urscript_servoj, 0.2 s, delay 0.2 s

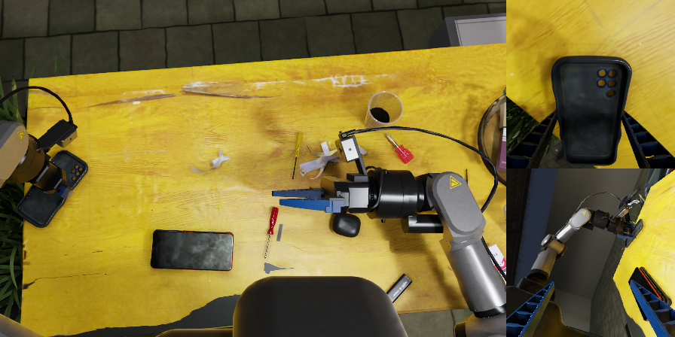R joints -14 -42 14 -102 47 -68 74, 293 -26 200, -2 100 7, 33 7 -94, 100. L joints -76 84 -96 -78 -71 -59 -64, 361 458 19, 0 0 -100, -52 -86 0, 80. Camera 137 26 1005, 25 0 -97, 0 -100 0
servoj([-0.2494, -0.7381, 0.2434, -1.7822, 0.8258, -1.1797, 1.2912]) # right
rq_move(3) # right
servoj([-1.3242, 1.4597, -1.6806, -1.3535, -1.2416, -1.0282, -1.1235]) # left
rq_move(53) # left

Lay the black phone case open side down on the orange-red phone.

rq_move(0) # right
servoj([-1.3705, 1.5439, -1.6280, -1.4028, -1.1253, -1.1219, -1.0905]) # left
rq_move(156) # left
